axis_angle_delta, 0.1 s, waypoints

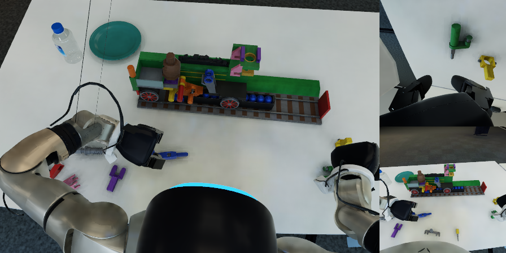R 229 -350 91, 2 -63 -78, 97 22 -15, 34, tips -16 58 133, -16 99 130, -51 38 63. L 231 140 45, 32 -19 -93, -54 -84 -2, 12, tips 3 70 124, 4 90 130, 43 37 57. Camera -4 10 699, 44 6 -90, 14 -99 0

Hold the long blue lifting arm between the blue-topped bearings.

right position: 0.0 0.1 0.0; rotation: -0.07 -0.30 0.95 0.6; gripper: 4.0; thumb: 0.0 0.1 0.0; index: 0.0 -0.1 0.0
left position: 0.1 0.3 -0.4; rotation: 0.95 -0.32 -0.03 1.0; gripper: 0.0; index: 0.0 0.0 0.0
